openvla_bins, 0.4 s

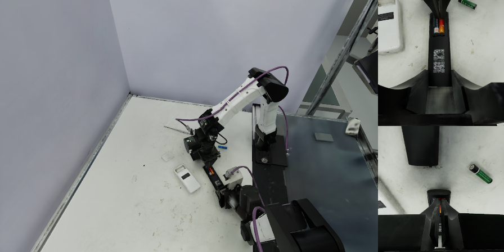R 83 167 940, -2 54 84, 91 -34 25, 0. L 134 256 868, -38 -36 85, 91 -30 28, 40. Camera 826, 1 -68 -73

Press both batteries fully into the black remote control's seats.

124 114 108 122 118 138 0 128 128 128 128 129 129 56
